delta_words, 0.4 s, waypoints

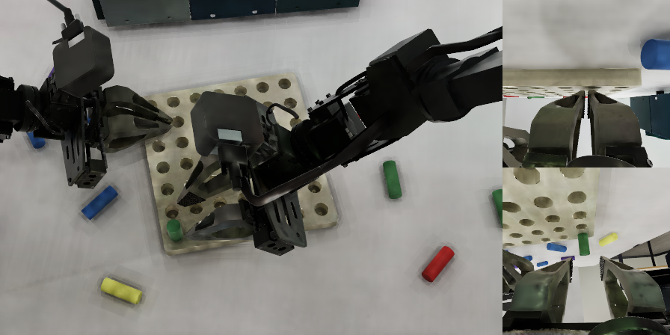R -56 641 244, -75 63 -19, 16 -11 -98, 31. L -100 675 363, 82 55 17, -20 0 98, 2. Camera 702, 0 91 42, 100 0 0

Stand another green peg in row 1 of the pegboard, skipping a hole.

R right 65 up 23 tipaway 1 cw 2 tipright 12 close 1 L down 12 near 8 tipnear 2 tipleft 2 open 1
